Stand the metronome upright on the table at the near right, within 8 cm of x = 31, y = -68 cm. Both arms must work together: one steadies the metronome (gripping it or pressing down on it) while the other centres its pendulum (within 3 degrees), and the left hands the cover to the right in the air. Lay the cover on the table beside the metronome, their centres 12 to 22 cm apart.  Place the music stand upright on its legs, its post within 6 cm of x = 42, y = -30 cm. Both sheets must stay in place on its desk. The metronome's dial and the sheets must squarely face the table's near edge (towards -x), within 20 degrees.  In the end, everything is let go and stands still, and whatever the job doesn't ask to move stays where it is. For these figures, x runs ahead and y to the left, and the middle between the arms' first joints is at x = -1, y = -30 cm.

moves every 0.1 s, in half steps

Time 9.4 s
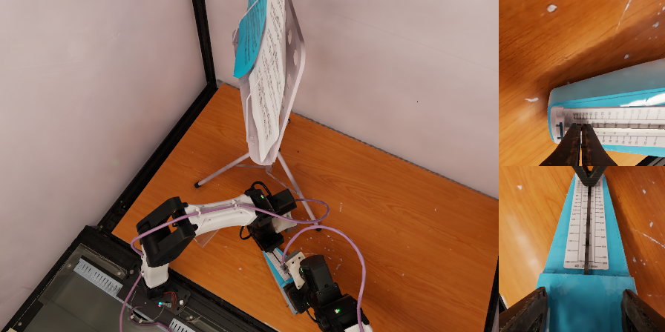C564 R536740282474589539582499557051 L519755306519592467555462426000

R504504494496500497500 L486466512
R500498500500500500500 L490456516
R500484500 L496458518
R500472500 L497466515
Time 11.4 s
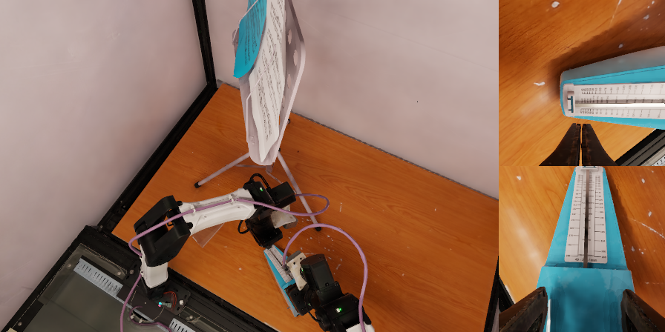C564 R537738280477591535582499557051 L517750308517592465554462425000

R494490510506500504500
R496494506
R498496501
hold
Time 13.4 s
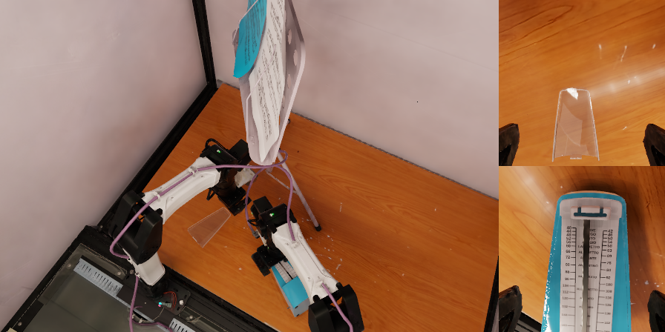C564 R526753296511597479583503556088 L488741340502600494572494431088

R536536448469500475500 L495500512506502508500
R530520458477500481500 L495500512505502506500
R528516459479500481500 L496500509504502507500
R528516459479498481500 L498502505
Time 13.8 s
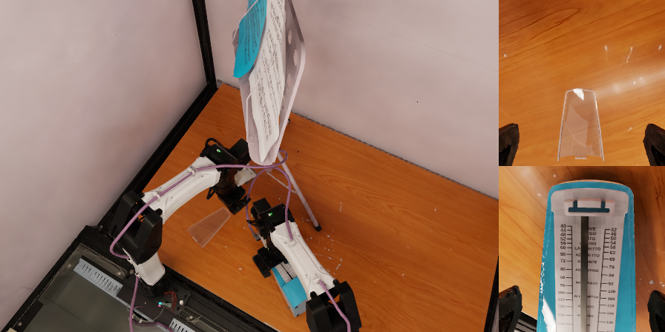C564 R527755295513596476583502556088 L487741341501600496572497431088

R526516459479498481500 L499502503
R526516459477498482500 L499506498
R526516462478498484500 L498506496
R520514469483500489500 L501504497
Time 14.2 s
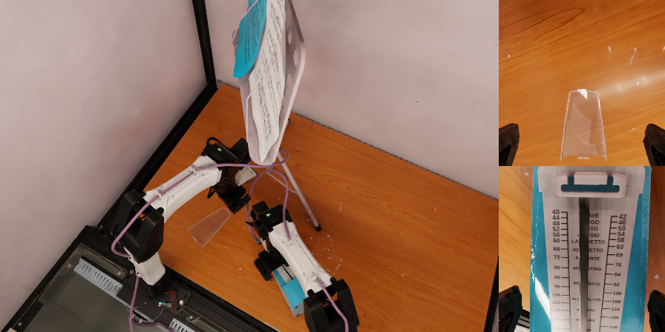C564 R529756291519593470583501556088 L487741342499600497572499431088

R513504482490500494500
R505496493
R501496502
R499496503
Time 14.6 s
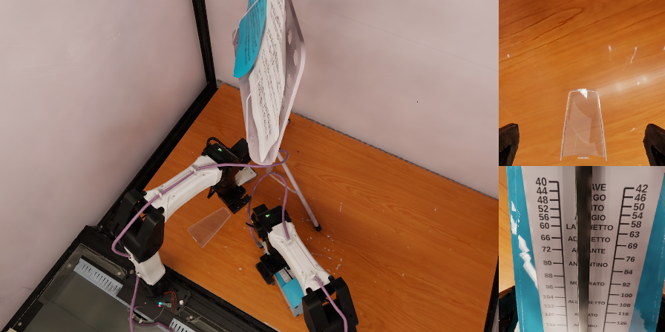C564 R531757289521592466583501556088 L487741342499600496572498431088

R498498505
R498498505
R498498505
R497498504
R498498505
R498498505
R497498504
R497498504
R497498504503500501460
R497498504503500501460
R497498504503500501460
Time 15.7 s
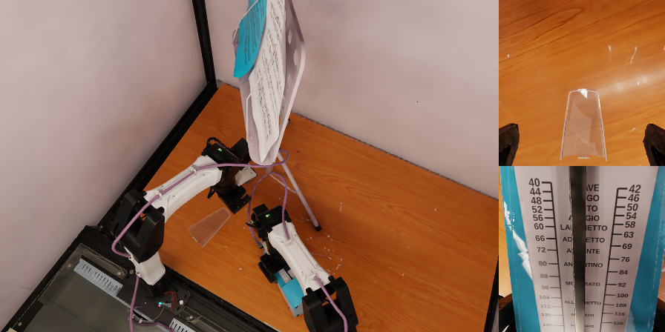C564 R531757289522592466583501556073 L487741342499600496572498431088

R497498504503500501460
R497498504503500501460
R497498504503500501460
R506464499507506505490
R513432495514510509490
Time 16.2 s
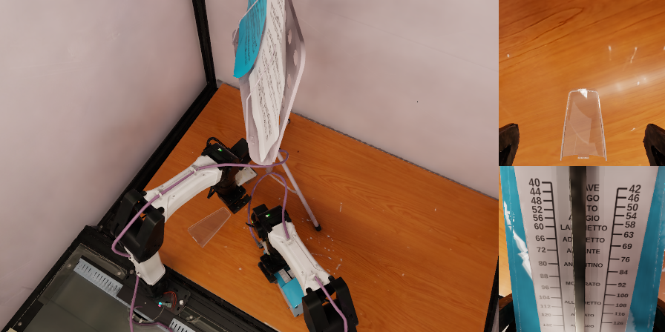C564 R531757289522592466583501556073 L487741342499600496572498431088

R536402491528518515490
R557374484540526520490
R585372481546532524490
R596386485550534524490
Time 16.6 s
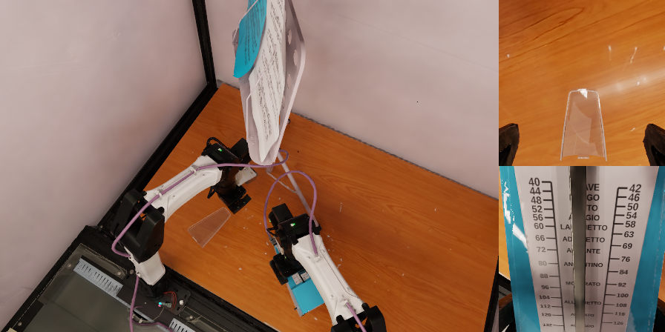C564 R539742288509598485589499546073 L487741342499600496572498431088

R596418494554534522490
R592440500555532519490
R592448509559532519490
R592446518564530519490
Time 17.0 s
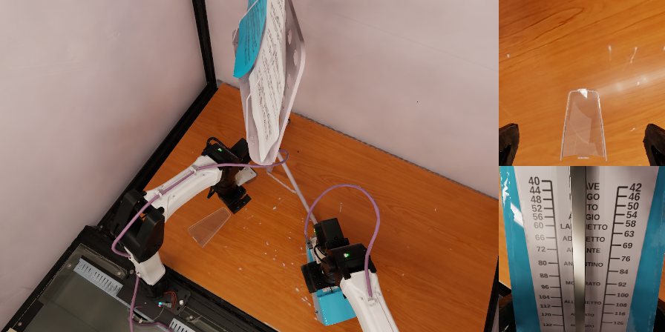C564 R553734284501600505595497531073 L487741342499600496572498431088

R597444522569528516490
R600442528572526513490
R601444531573524507490
R601444534576522504490
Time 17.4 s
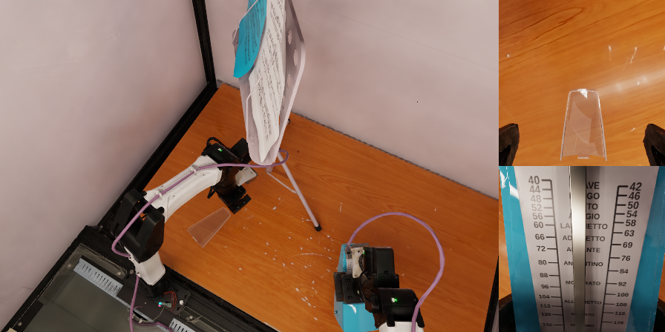C564 R572729280499594535600497509073 L487741342499600496572498431088

R604444537579520500490
R606438540581520497490
R610434543583518491490 L487526488501500497500
R611428546588516487490 L476554479
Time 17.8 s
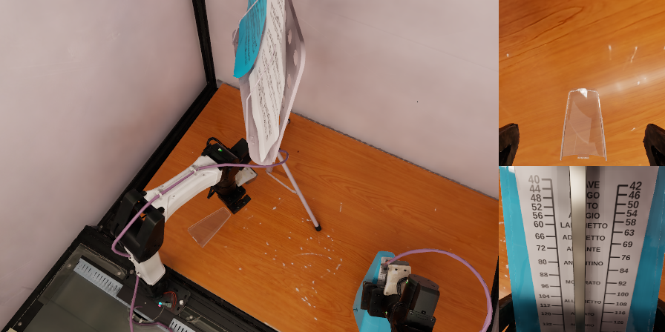C564 R586728277506584554600498492073 L487741341499600496572498431088

R611426546588516479490 L466582468501502497500
R613420545590514474490 L469588471505504493500
R613416545591514467490 L487568493512504489500
R615408544591514462490 L502554508513502486500
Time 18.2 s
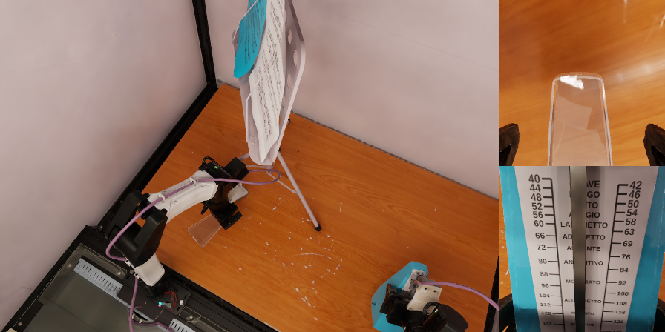C564 R604732274521565573596500472073 L480757334495600492572498430088

R607408542588512457490 L511540517513502486500
R597402540588512453490 L511536517511502490500
R581404539583510451490 L505536511507502492500
R573410537578510451490 L503538505504502495500
